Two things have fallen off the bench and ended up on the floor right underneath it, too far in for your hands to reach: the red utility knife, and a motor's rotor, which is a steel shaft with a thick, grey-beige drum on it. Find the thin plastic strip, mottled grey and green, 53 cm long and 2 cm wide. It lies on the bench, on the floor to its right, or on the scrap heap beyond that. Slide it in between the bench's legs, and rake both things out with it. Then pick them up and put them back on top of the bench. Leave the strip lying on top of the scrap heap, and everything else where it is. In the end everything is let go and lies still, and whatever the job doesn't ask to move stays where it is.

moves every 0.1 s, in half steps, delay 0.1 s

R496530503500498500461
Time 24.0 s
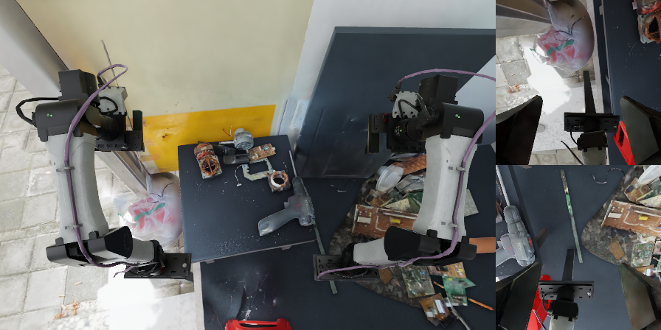C562 R598655345499589546600501501087 L420652341500589546600500500087

R495560505498498500461
R491580509500496500477
R492540513508496499500
R493532521516496496500
R493538523516496496500
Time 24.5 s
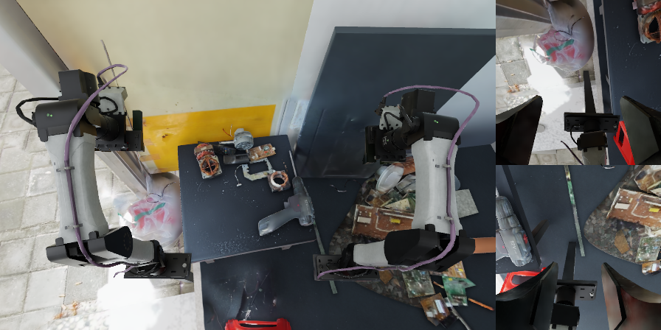C562 R597669345497592540600502503048 L420652341500589546600500500087

R490562518512496496500
R495540519512498498500
R495538523514498498500
R496542525516498498500
R491562522512498498500
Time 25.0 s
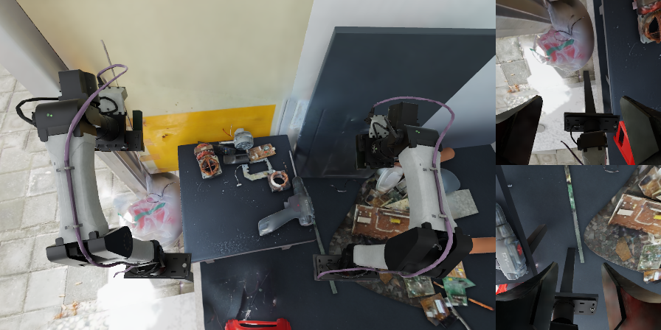C562 R596684346496592539600502505048 L420652341500589546600500500087

R493540519510498499500
R494538525512498496500
R494546527512498496500
R491570522508498497500
R495548519508500499500
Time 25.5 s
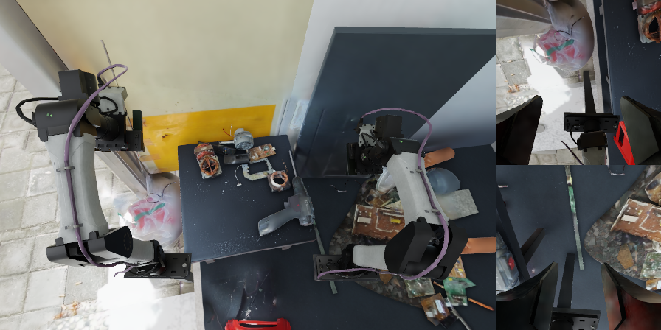C562 R593697346495592538600502508048 L420652341500589546600500500087

R498548527508500499500
R496558529508500497500
R493580523
R495560519
R496554525506500499500
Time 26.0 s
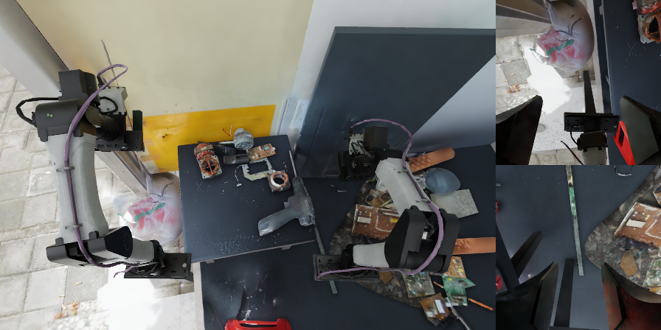C562 R592712347494593536600502510048 L420652341500589546600500500087

R496558531508500499500
R494578525
R492560517
R493556521506500499500
R494558529508500499500
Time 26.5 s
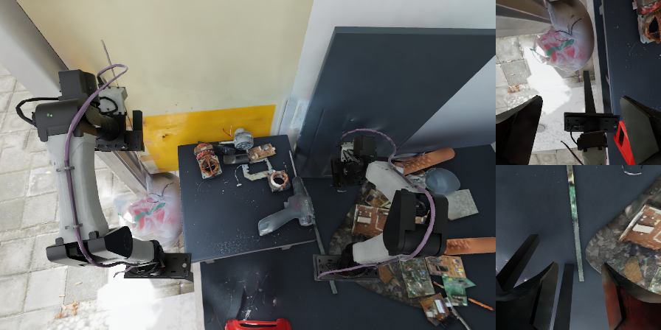C562 R591724349494593536599502511048 L420652341500589546600500500087

R492578525
R492560517
R493556521506500497500
R494558527508500497500
R493578523
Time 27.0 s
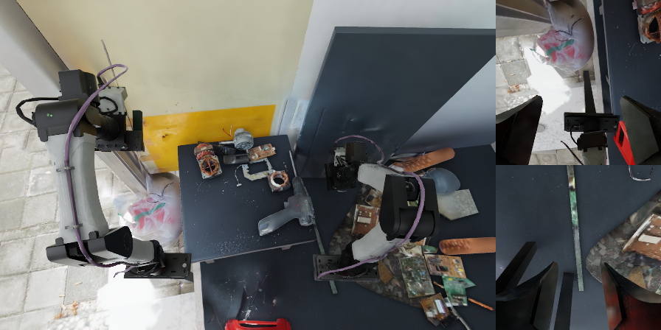C562 R590737351493593536599502513048 L420652341500589546600500500087

R496560515504500497500
R495558519506500499500
R494560527508500499500
R491580522504498499500
R492560513
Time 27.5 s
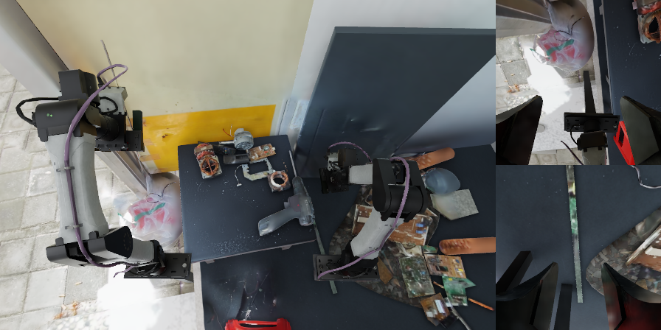C562 R588753352493594534599502514048 L420652341500589546600500500087

R492556517
R492560525506498499500
R491580522
R493558521
R493552533508498499500
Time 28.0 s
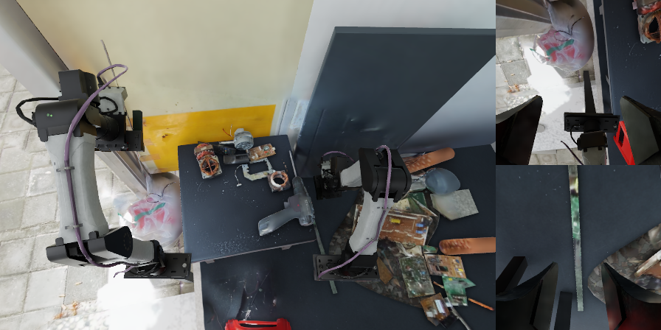C562 R587768349492595529599503516048 L420652341500589546600500500087

R493554546512498498500
R490570540508498499500
R492556525
R494546525
R494538529508500499500
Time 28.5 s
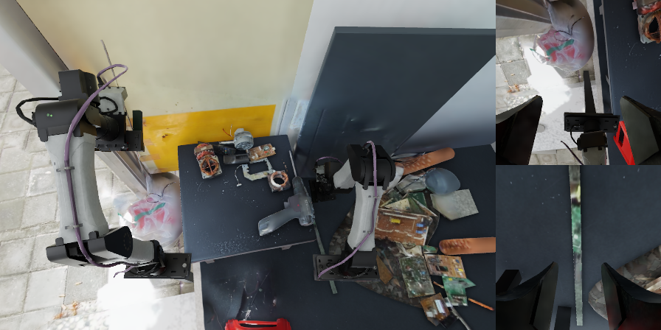C562 R586780352492595530598503518048 L420652341500589546600500500087

R494538527506500499500
R495536519
R496528517
R496524515
R496522513
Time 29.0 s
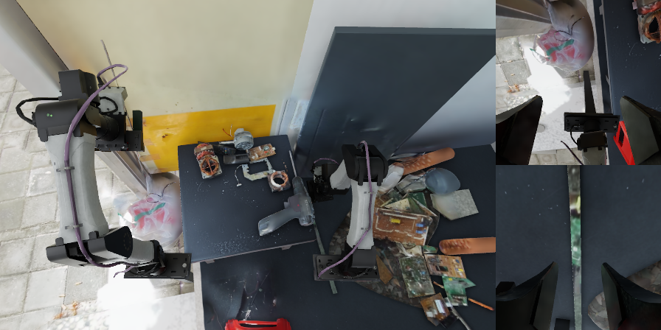C562 R585786355491595532598503518048 L420652341500589546600500500087

R496522513502500498500
R496522511
R496520511
R497516508
R499510508
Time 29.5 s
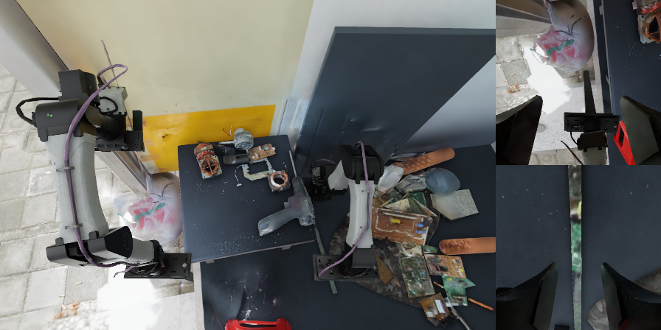C562 R585789355491595531598503519048 L420652341500589546600500500087

R499506508
R499506508
R501506506
R501506506
R499504504
R499502504
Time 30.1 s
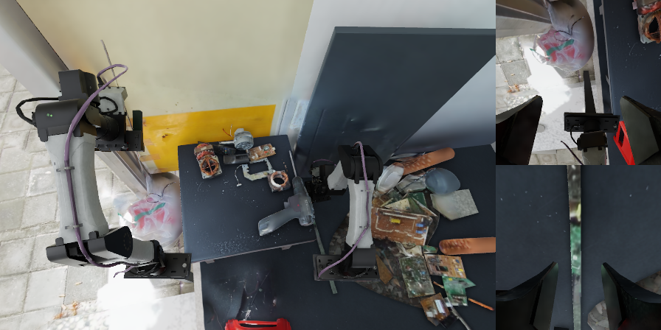C562 R585790356492594532598502519048 L420652341500589546600500500087

hold
hold
hold
hold
R497528507
R490556518
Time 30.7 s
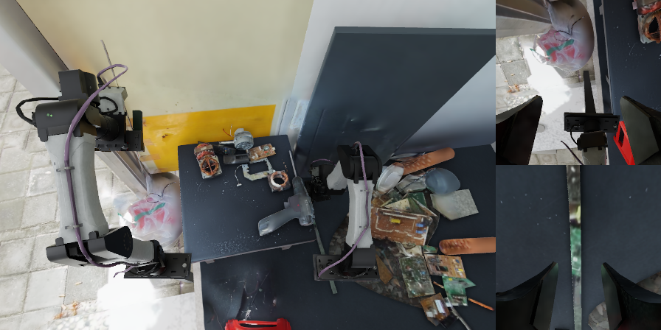C562 R584791357492594532598502518048 L420652341500589546600500500087

R487572522
R487566518
R490552516
R494542517
R496534513
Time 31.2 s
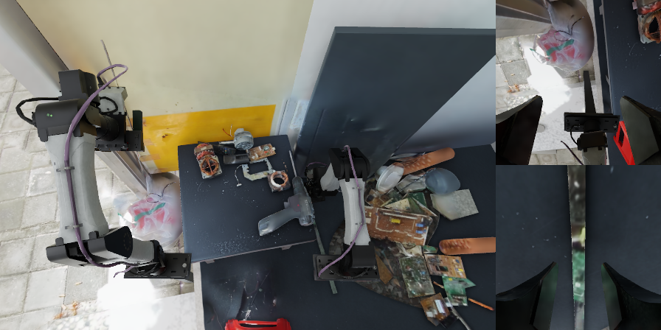C562 R582805360492595532598502518048 L420652341500589546600500500087

R497520508
R497516505
R499516504
R498518502
R498518500
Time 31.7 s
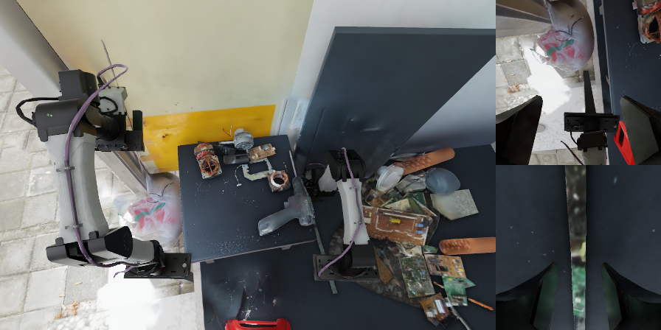C562 R582810361493594532598502518048 L420652341500589546600500500087

R498518500
R498516502
R498514502
R500508500
hold
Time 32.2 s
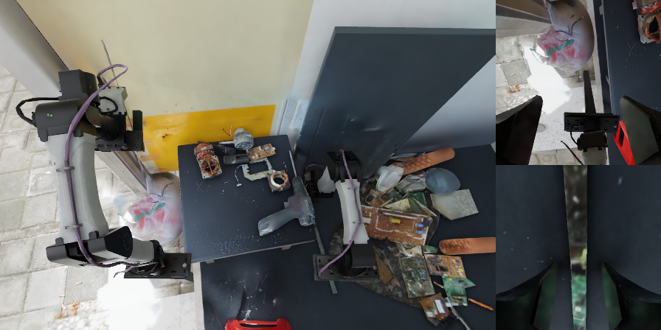C562 R582812361493594532598502518048 L420652341500589546600500500087

hold
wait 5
R498502500500498500460
R498502500500498500460
R497504494498498502469
R499504490498498502483
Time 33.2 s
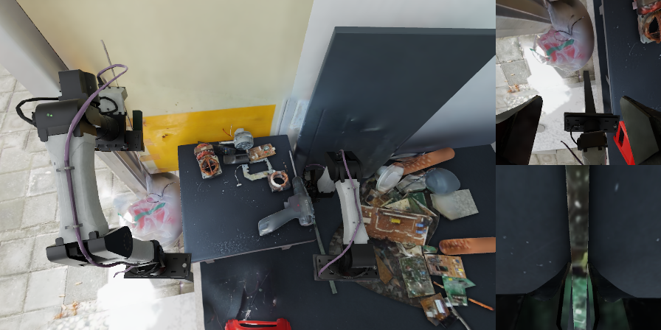C562 R582812362493594533598501518017 L420652341500589546600500500087

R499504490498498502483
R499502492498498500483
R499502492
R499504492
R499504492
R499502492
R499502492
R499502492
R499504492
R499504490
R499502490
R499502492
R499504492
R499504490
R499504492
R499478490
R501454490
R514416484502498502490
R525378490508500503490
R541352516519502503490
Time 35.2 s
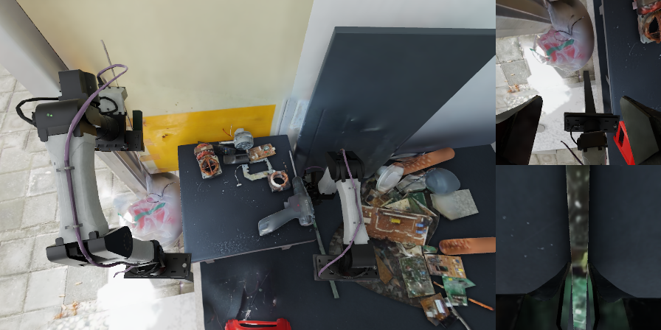C562 R583807354493596529598501518017 L420652341500589546600500500087

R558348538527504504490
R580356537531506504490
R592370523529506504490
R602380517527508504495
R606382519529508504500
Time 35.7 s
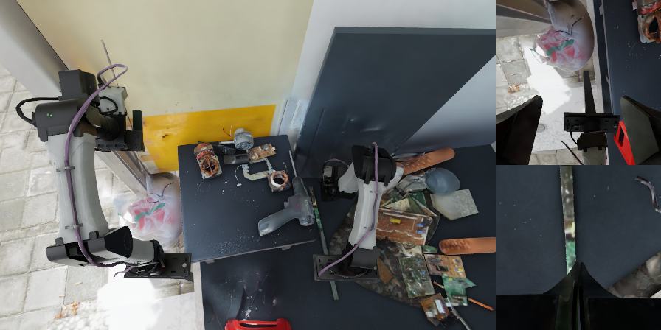C562 R600783357497590543600500506000 L420652341500589546600500500087

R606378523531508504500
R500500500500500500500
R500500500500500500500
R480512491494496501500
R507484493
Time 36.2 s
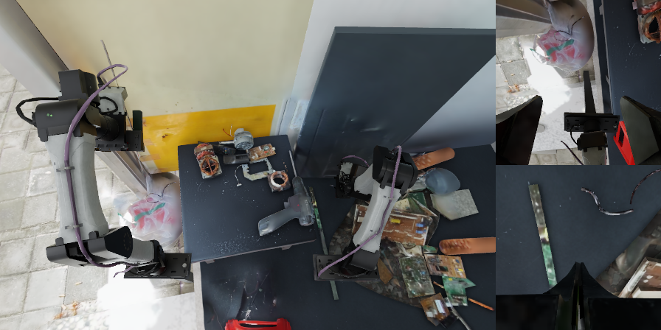C562 R608778360499588548600500503000 L420652341500589546600500500087

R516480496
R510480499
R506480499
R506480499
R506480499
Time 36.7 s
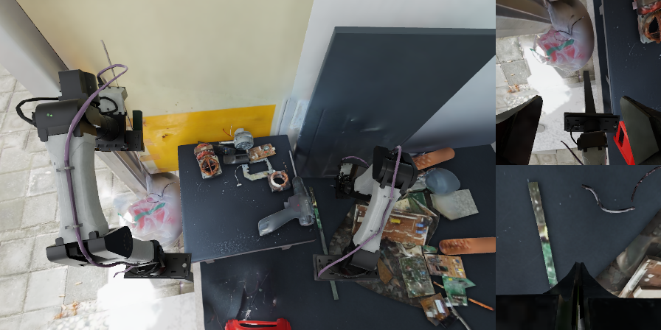C562 R609778359500588548600500501000 L420652341500589546600500500087

R504482501
R502488500
R499496496
R497502492
R497504492
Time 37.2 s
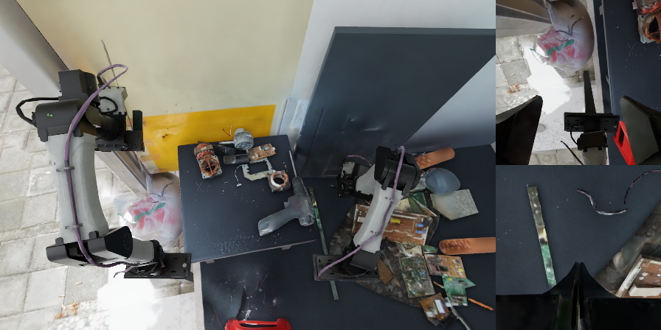C562 R610775360501587550600499500000 L420652341500589546600500500087

R497502494
hold
hold
hold
hold
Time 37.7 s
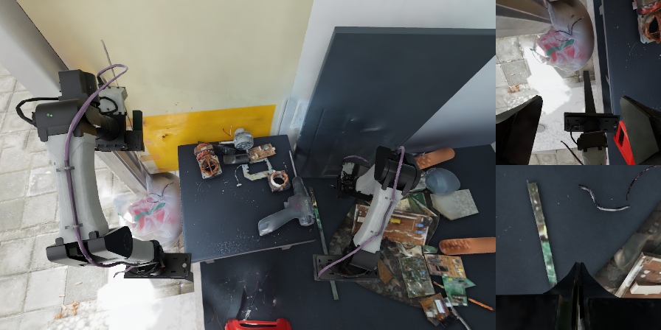C562 R610775359501587549600499500000 L420652341500589546600500500087

R482524505496498501540
R464548505490494501540
R453568507486494502535
R440586505482494503509
R439594495478496503505
R447590494480498501500
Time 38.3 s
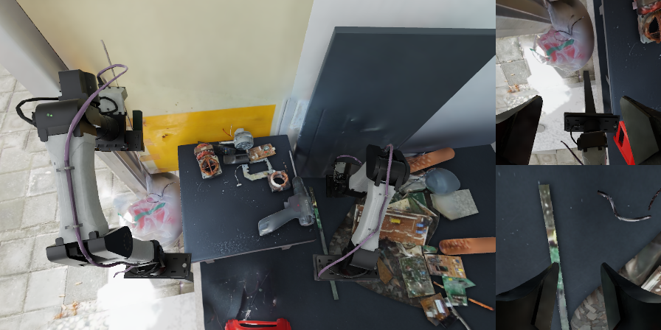C562 R602784362496589545600501506047 L420652341500589546600500500087

R452592493480498499500
R456592490482500499500
R462588489482500499500
R474580486486502498500
R486572486488502498500
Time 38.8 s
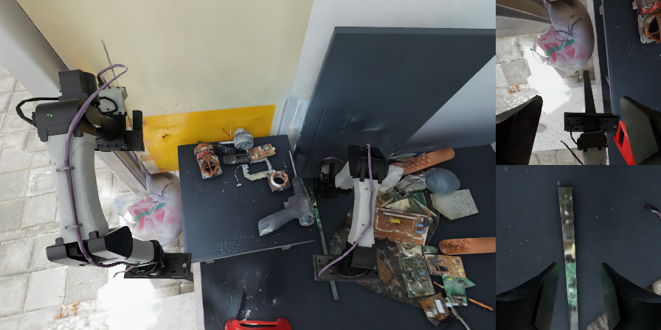C562 R594798364494592538600503509047 L420652341500589546600500500087

R494564485490504498500
R495558482492502499500
R493550481492502499500
R493548481492502499500
R493546483494502499500
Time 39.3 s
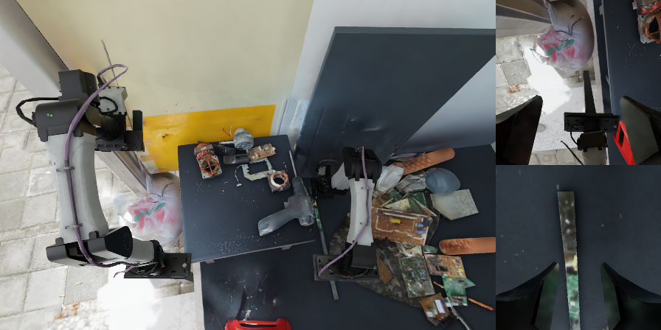C562 R594804365494593536600503508047 L420652341500589546600500500087

R493546483494502499500
R493546479494500499500
R493546481494500499500
R493538483
R494532485
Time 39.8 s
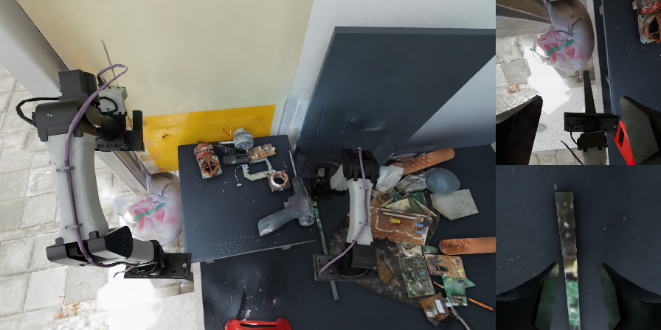C562 R594807364494593535600503508047 L420652341500589546600500500087

R494528485
R494528485
R494528485
R494522485
R497514490
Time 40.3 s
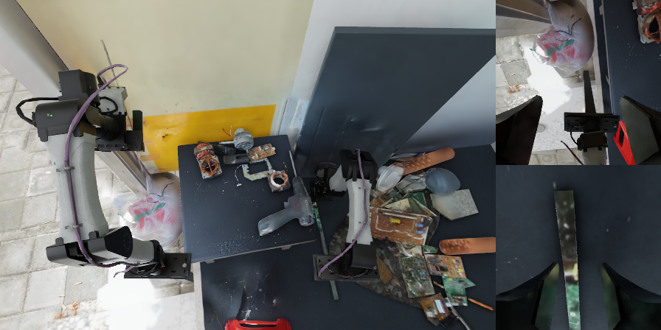C562 R593810362494594534600503508047 L420652341500589546600500500087

R500504500
R503500504
hold
hold
hold
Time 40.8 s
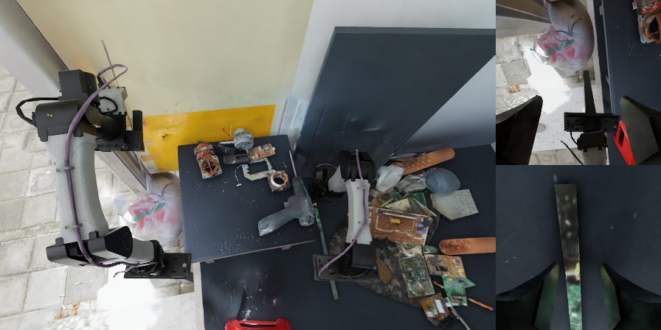C562 R593811362495594533600503508047 L420652341500589546600500500087

R496504501
R494510499
R492512499500498498500
R490514501
R490512503
R490512503
R492512501
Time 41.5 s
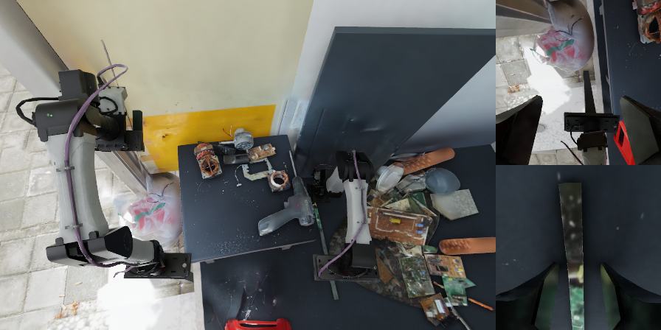C562 R592813362496595532600501508047 L420652341500589546600500500087

R492512501
R492512501
R492512501
R492512501
R492512501
R492512501
R492512501
R492512501
R492512501
R492512501
R492512501
R492512501
R492508501502498500460
R492504501502498500460
R492502497502498502470
R491504495500498502484
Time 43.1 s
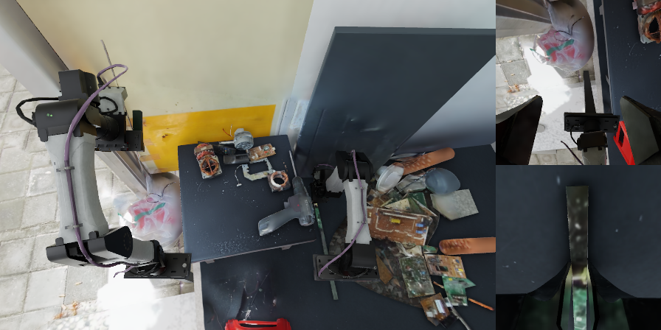C562 R592813362497594533600500508017 L420652341500589546600500500087

R491504495500498502484
R491504495500498502484
R491504495
R491504495
R491504495
R491504495
R491504495
R491504495
R491504495
R491504495
R491504495
R491504495
R491504495
R491492495
R491480495
R491466493
R493450491
R494434499
R496422517506498501490
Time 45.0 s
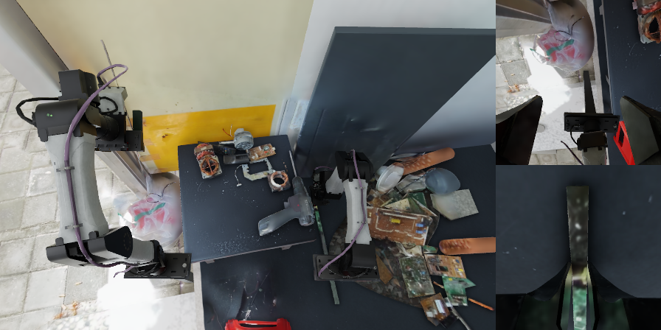C562 R591810357497596529600501508017 L420652341500589546600500500087

R498434527508498503490
R497454521506498501490
R497472508
R496480503
R497478505
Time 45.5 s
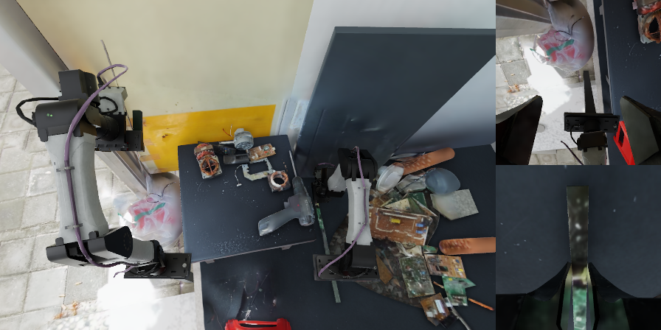C562 R592805360497595532600500508017 L420652341500589546600500500087

R497478507
R497480508
R498484510
R497492505
hold
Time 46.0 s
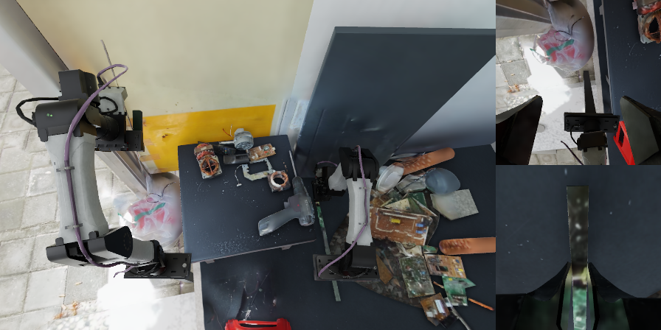C562 R592802362497594534600500508017 L420652341500589546600500500087

R499502494
R499502494
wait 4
R512480496502500502490
R521458495
R540434500508504503490
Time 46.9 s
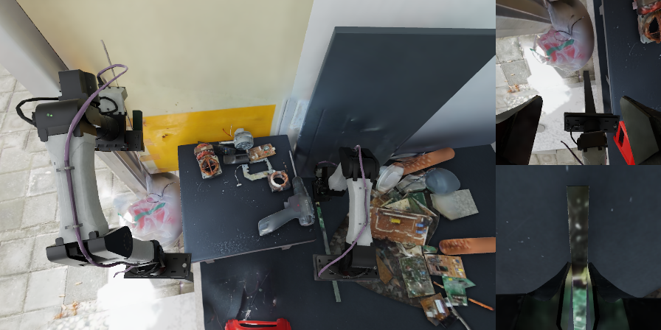C562 R591800358497595532600500509017 L420652341500589546600500500087

R559422514516506502490
R580414519520510501490
R589412517524512500490
R594408520526512500490
R597404524530512498490
